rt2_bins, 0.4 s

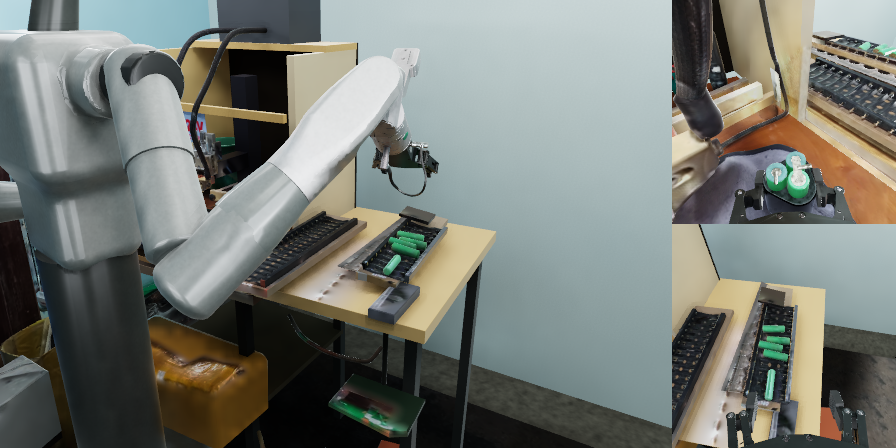R 360 -440 263, 77 30 -56, 37 -93 0, 70. L 345 72 45, 83 -44 -34, -46 -89 0, 47. Camera -418 -939 515, 71 60 -36, 65 -76 0

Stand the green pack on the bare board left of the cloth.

0 128 128 128 128 128 128 0 126 129 132 128 128 128 249
